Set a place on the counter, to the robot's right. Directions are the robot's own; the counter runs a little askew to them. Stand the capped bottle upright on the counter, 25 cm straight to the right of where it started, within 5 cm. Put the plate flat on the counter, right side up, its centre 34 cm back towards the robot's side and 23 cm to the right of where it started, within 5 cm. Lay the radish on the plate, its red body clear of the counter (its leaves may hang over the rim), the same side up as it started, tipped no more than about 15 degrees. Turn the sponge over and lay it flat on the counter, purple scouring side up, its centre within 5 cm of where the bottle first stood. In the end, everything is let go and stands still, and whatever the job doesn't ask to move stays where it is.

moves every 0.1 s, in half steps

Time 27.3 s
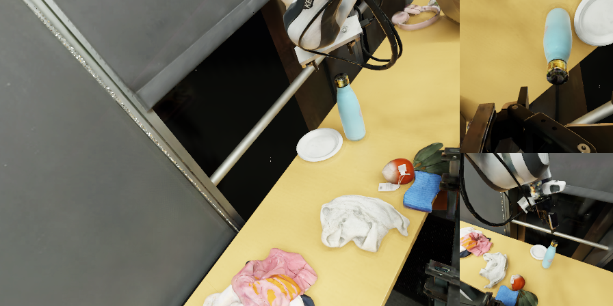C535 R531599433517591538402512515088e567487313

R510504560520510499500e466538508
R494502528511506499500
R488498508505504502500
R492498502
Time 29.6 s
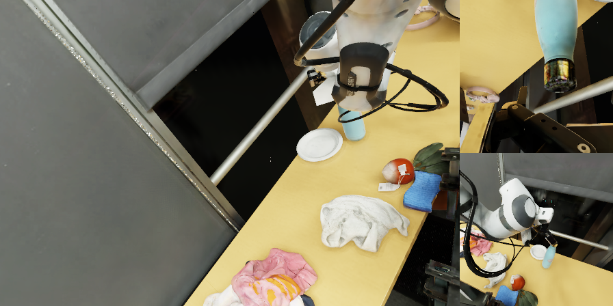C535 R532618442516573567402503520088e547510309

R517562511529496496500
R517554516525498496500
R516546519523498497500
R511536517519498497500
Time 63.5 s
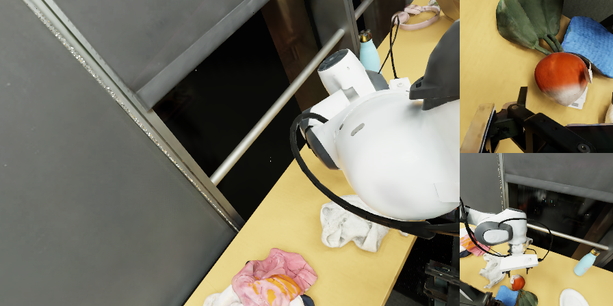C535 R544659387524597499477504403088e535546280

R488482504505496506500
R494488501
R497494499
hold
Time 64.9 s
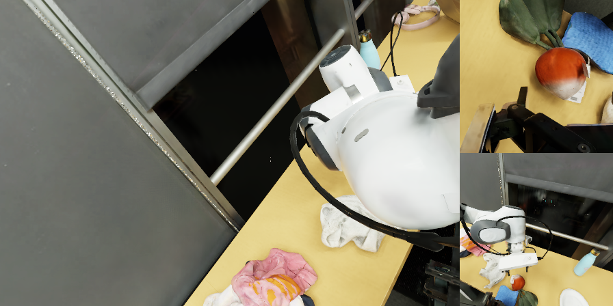C535 R543658387521598501479506402088e535546277

R507570501500488500500e500508527
R512582501499488498500e501510538
R508580503497490499500
R503568505498494501500
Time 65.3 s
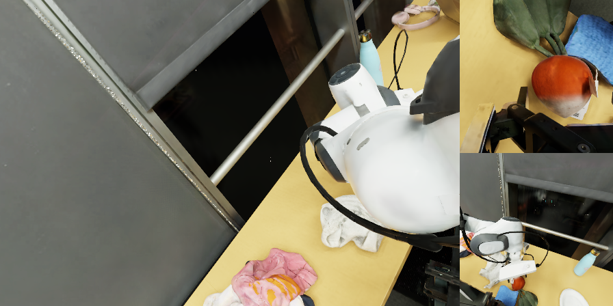C535 R546668386522597503485507401088e535548279

R498554510
R497536511e500488545
R496534509e500484545
R496530506
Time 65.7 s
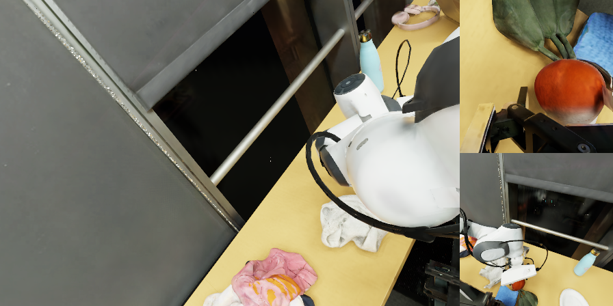C535 R547675387522597505486508401088e535550282

R494524501
R493518499495500503500
R493516499494498501500e501472542
R495518498e502470544
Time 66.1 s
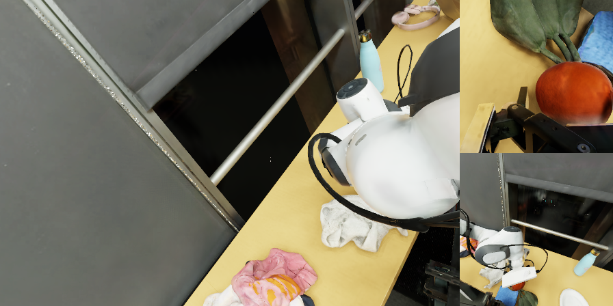C535 R548678388523597505486508401088e535550285

R494518496
R491510496495500503500
R489504497495502503500
R489500497
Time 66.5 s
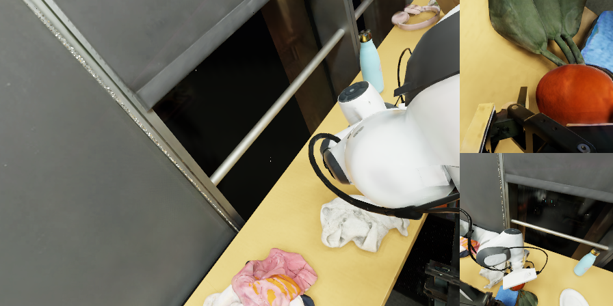C535 R548680388523597505486508401088e535550288

R491498496
R491498496
R493498495
R491498496
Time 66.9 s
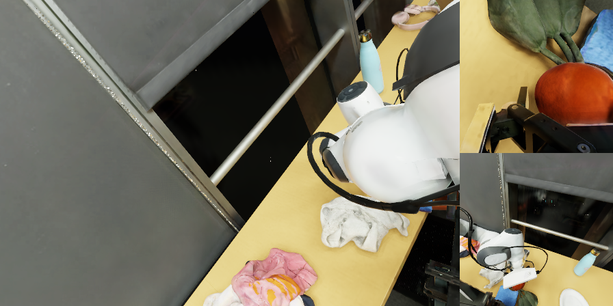C535 R547680388523597504487507401088e535549288

R494498496
R496498497
hold
R503502496
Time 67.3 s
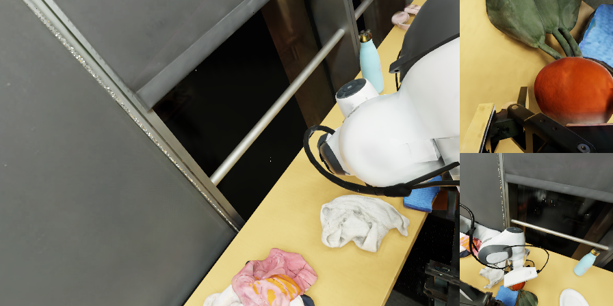C535 R546679388521598502486505401088e536546291

R504504498
R504504498
R504502500
R505500502
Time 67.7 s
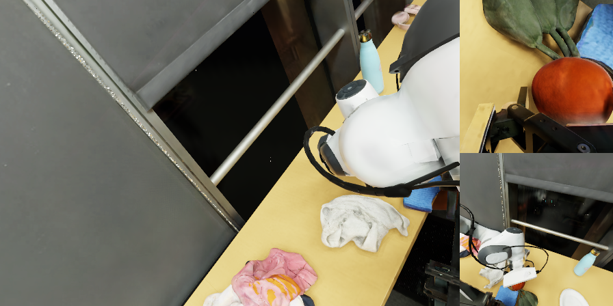C535 R546680387521598502485505401088e536546291

R504500503
R505500502
R505500502
R505500502502498499460
R505498502502498499460
R505500502502498499460
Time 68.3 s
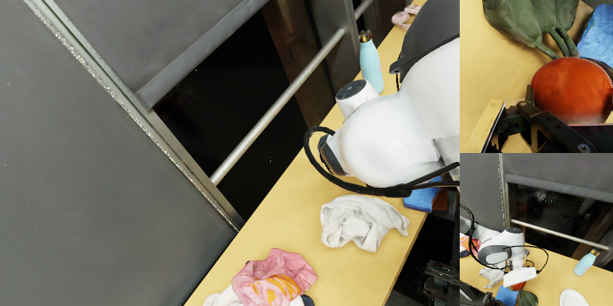C535 R546680387521598502485505401076e536546291

R504500500502498499460
R504500500500498500460
R504500498500500500460e501496502
R499470503500500500460
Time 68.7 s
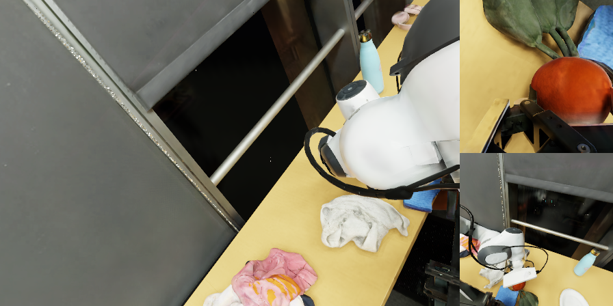C535 R547680387522598503486506401070e536546290

R495442507
R499424516
R504414516496502502490
R522428525493508504490
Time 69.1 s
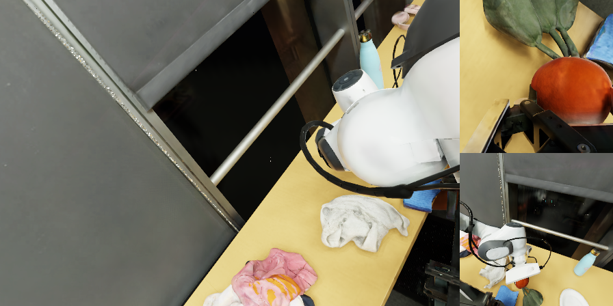C535 R548672392524597507487510401070e535544289

R540442534491510505490
R541462533491510505490
R550476540490510507490
R551484546490510507490
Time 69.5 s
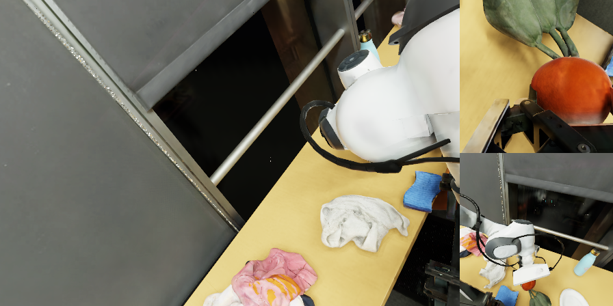C535 R557666399525597506481511402070e536542294

R554486553490510507490
R533488542490506507490
R529490548490506507490
R528494555490506507490
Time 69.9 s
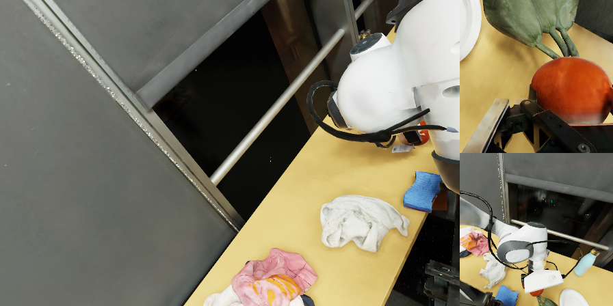C535 R566665405525597504476510403070e538542301

R536494565492506506490
R526496554492504506490e527490574
R531500561492504506490e531494578
R534502566492504506490
